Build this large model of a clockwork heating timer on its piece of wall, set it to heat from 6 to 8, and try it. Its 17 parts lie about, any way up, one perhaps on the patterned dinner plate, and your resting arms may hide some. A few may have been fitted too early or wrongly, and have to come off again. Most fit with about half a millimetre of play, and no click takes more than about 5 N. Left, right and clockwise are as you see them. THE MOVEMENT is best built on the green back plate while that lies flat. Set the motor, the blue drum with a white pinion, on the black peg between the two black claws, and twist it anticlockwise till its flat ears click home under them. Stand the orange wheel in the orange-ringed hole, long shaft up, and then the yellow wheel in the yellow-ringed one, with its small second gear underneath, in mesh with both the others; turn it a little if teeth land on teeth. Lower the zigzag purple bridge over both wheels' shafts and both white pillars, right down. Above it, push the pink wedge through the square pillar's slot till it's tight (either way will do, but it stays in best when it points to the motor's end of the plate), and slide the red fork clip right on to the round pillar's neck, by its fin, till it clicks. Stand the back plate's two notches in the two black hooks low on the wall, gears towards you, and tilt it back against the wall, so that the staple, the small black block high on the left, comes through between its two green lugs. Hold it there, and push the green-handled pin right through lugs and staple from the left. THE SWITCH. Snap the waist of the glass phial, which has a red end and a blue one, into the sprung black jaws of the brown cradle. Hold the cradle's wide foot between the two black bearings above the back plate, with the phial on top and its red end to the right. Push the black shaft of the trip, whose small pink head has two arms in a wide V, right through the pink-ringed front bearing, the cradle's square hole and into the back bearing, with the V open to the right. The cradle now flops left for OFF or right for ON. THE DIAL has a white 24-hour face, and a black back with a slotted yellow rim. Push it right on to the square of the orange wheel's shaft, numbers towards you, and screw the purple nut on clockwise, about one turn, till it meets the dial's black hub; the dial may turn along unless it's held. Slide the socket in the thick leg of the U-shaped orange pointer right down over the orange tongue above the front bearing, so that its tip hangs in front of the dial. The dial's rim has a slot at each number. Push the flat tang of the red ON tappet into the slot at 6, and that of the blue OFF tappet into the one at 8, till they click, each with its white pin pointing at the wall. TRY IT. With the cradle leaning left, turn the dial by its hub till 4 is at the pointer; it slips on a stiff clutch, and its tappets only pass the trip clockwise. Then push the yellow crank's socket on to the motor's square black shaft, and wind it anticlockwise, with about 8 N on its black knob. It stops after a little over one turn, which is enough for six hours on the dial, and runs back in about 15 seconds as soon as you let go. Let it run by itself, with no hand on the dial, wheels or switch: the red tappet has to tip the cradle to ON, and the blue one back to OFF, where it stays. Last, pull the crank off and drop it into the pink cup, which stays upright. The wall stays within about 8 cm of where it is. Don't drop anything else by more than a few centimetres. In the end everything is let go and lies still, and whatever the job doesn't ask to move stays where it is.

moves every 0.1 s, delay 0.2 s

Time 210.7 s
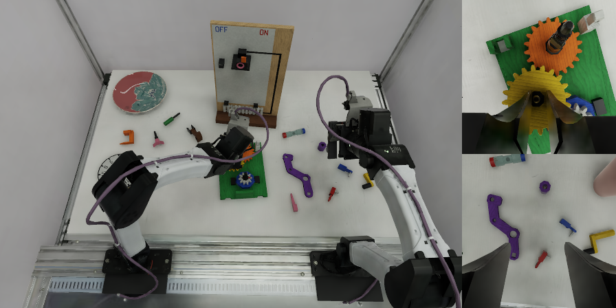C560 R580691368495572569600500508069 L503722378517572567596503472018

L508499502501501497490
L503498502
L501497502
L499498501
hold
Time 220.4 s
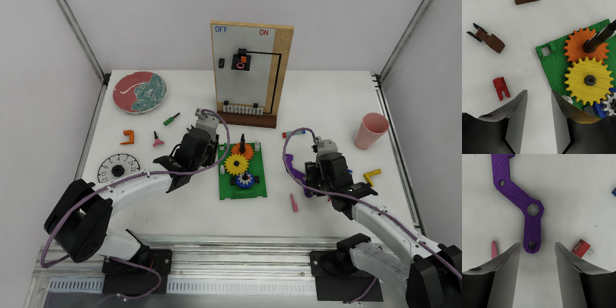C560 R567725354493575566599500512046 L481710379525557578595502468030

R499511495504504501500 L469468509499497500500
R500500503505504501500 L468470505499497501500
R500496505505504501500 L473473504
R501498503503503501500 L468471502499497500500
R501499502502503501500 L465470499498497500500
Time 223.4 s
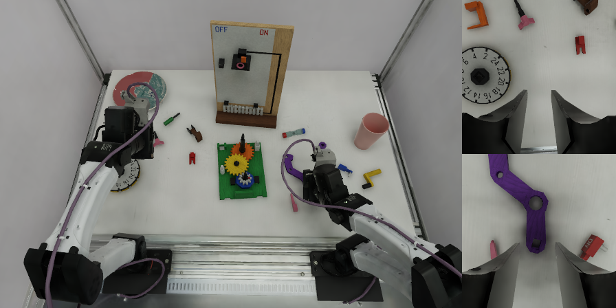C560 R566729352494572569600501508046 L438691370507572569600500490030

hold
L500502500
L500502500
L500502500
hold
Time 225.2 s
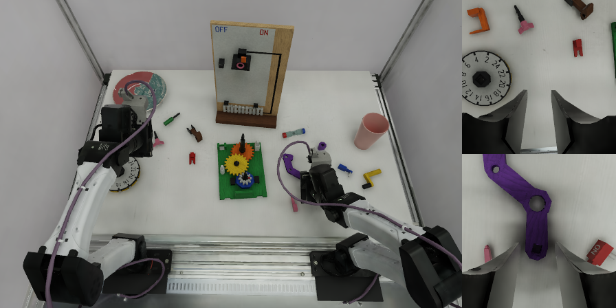C560 R565735353494574567600499510046 L438690370508572569599500489030

R500502513503501502500
R500504513503501502500
R500503513503501502500
R500501511503500502500
R501501507
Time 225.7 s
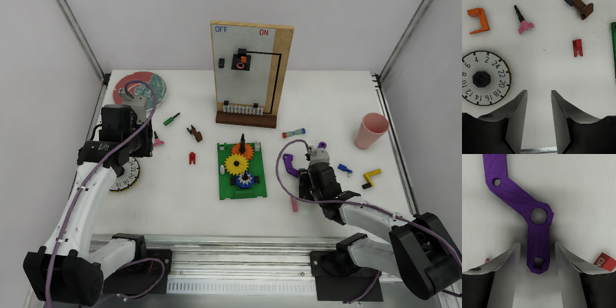C560 R565736357494572569600499509046 L438690370508572569599500489030

R502502503
R502502502
R502502501
R503502501
R502502501
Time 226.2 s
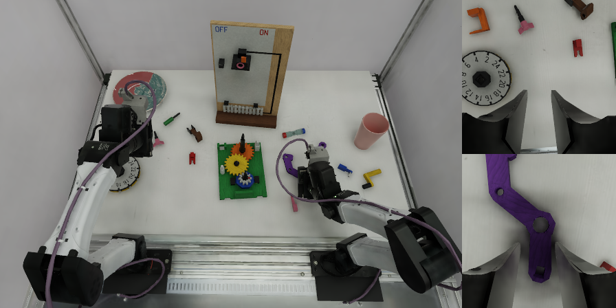C560 R564736359493571570600500510046 L438690370508572569599500489030

R502501500
R501502499
R501502498
R501502498
R501501498
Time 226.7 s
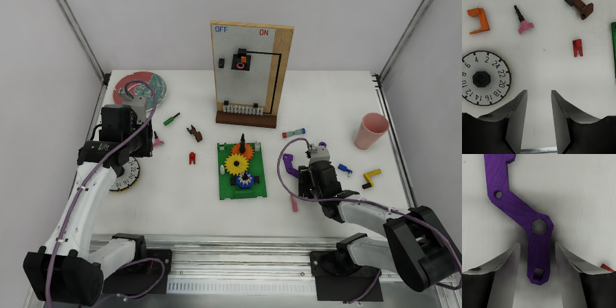C560 R564736359493570571600501510046 L438690370508572569599500489030

R501501498
R501501498
R501501498
R501501498
R501501498
R501501498
R501502498
R501501499
R501501499
R501501498
R501501499
R501501498
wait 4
R500501500499500499460
R500501499499500499460
R501501500499500499466
R501501500499501499475
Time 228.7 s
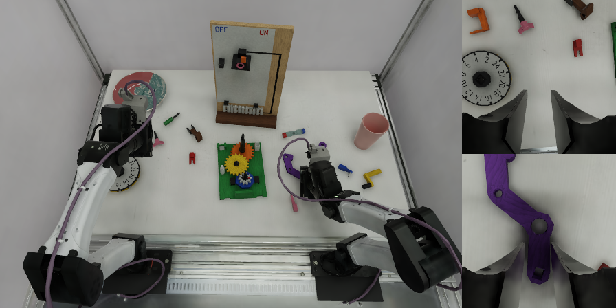C560 R564736359492571570600501510030 L438690370508572569599500489030

R501501500499501499475
R501501500499501499475
hold
hold
hold
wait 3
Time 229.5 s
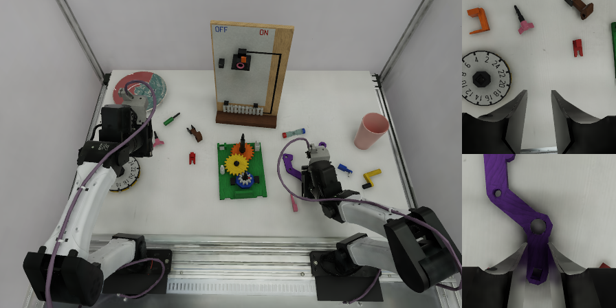C560 R564736359492571570600501510026 L438690370508572569599500489030

hold
hold
R501488500500500499490
R500475501500499499490
R490464505496487495490
R479454513495476493490
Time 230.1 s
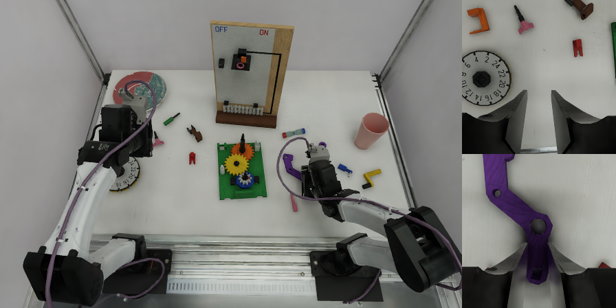C560 R565736358494574567600499509026 L438690370508572569599500489030

R465447521493462492490
R458448520490453492490
R455452513489446493490
R454453506489443495490
R452452501490441500490
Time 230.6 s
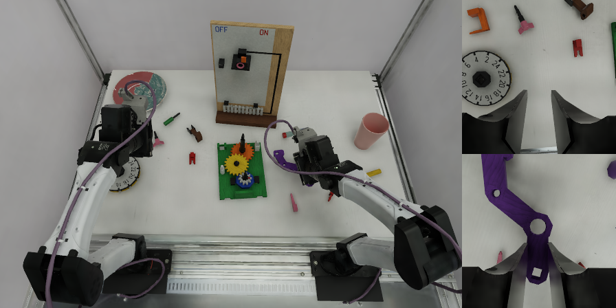C560 R559721363486583554592490538026 L438690370508572569599500489030

R451450498492441504490
R449450500494442508490
R448452500495443512490
R444457511496445515490
R441461521496447517490
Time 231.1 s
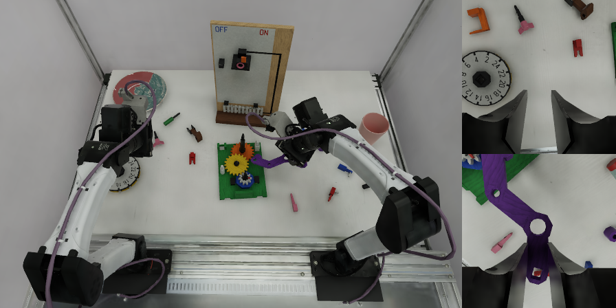C560 R546705367466591524551497586026 L438690370508572569599500489030

R438475535498450521490
R437486543499453524490
R440501543500457527490
R442509541501460530490
R458503522501472526490
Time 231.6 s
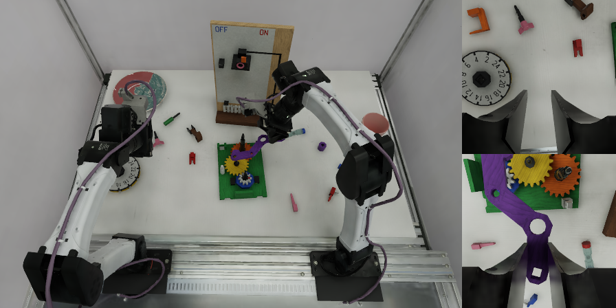C560 R526699385449585489491507599026 L438690370508572569599500489030

R474492507501483521490
R486479494501492516490
R486470497504496515490
R486471502505498514490
R486471503506499513490
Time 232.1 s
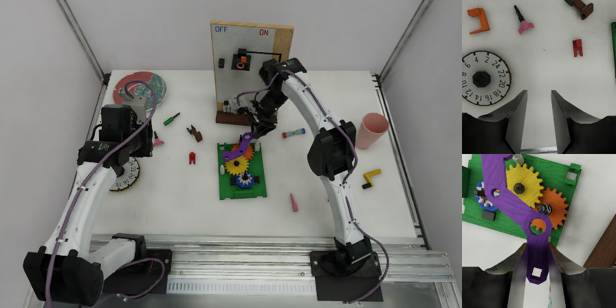C560 R519708390444578473468509594026 L438690370508572569599500489030

R488473504505499512490
R490475504505500510490
R492480504504500508490
R495489501502500505490
R497498501
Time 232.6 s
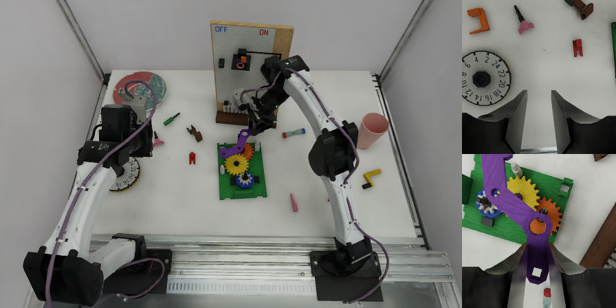C560 R516701391437573475466503594026 L438690370508572569599500489030

R499504501
R500506501
R501506500
R501507500
R501506500
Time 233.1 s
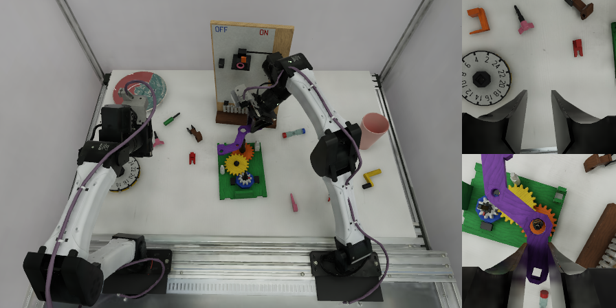C560 R515699391434571476465500594026 L438690370508572569599500489030

R501506499
R501506499
R501506499
R501506499
R501505500
R501504500
R501503500
R501503500
R501502500
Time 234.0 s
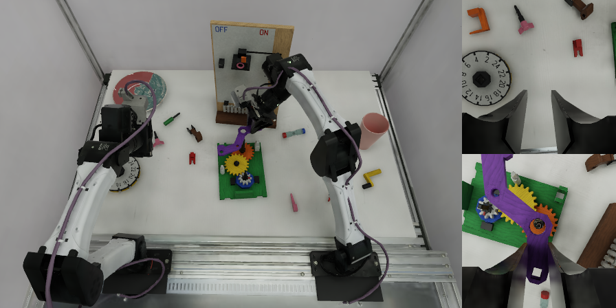C560 R515700391434571475465501594026 L438690370508572569599500489030

hold
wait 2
R501506501501501498490
R500511501501502497490
R500518501501501497490
R500515502503502498490
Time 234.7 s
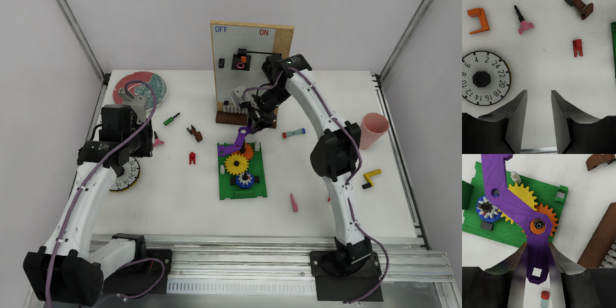C560 R516703390436572474466503594026 L438690370508572569599500489030

R499510504505502500490
R499506504505501501490
R497499505506501502490
R497492505506501502490
R498492503505501502490
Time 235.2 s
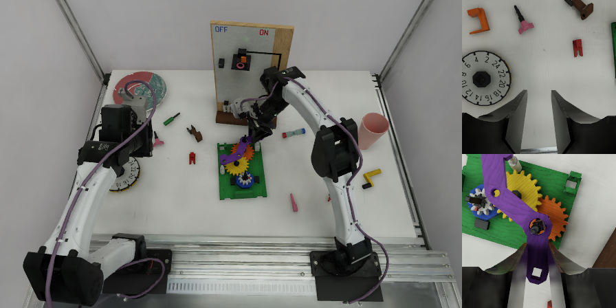C560 R517714390438573473467507594026 L438690370508572569599500489030

R498491502505501502490
R499492501504501502490
R498493501504501502490
R498493502504501502490
R498492502504501502490
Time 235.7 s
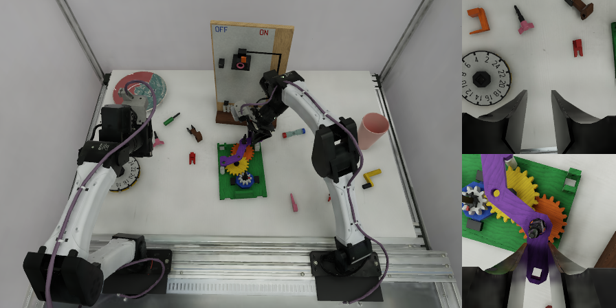C560 R516717391437573474467505594026 L438690370508572569599500489030

R498488502504501502490
R498485501504501502490
R498484501504501501490
R499484500503501501490
R499485500503501501490
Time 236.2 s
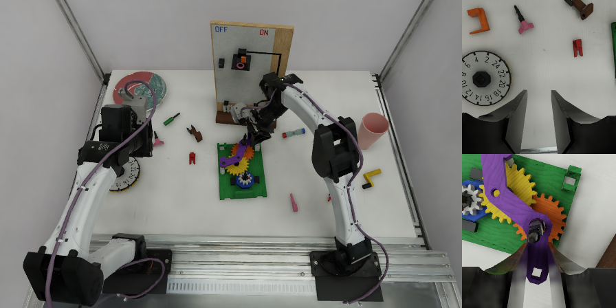C560 R516720391437573475467504594026 L438690370508572569599500489030

R499490500
R499497499
R499503499
R500505499
R499505499
